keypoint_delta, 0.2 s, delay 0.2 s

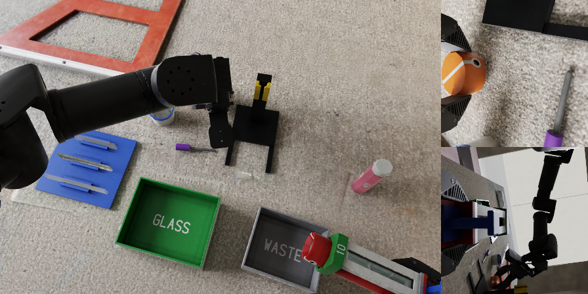R 290 637 28, -92 2 38, 38 15 91, 52. L -32 732 472, -6 85 53, -99 1 -12, 62. Camera 761, 0 91 41, 100 0 0

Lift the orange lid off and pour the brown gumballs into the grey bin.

R500501500506501513495497487 L500503500510500501488500498
